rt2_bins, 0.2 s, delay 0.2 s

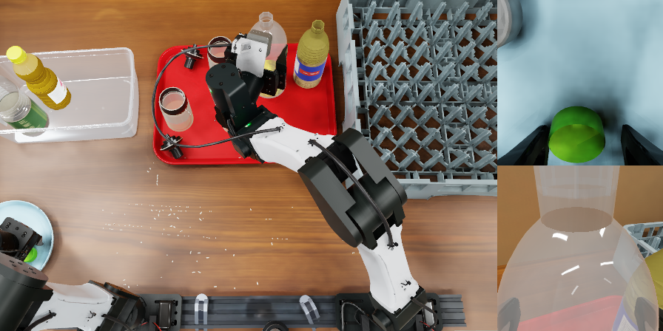R 508 -22 160, 92 -37 -15, -36 -93 8, 75. L 117 470 17, -1 -3 -100, 88 -47 1, 49. Camera 18 5 889, 31 1 -95, -1 -100 -2

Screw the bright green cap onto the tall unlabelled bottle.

0 123 128 170 128 128 131 161 128 128 128 128 128 128 124
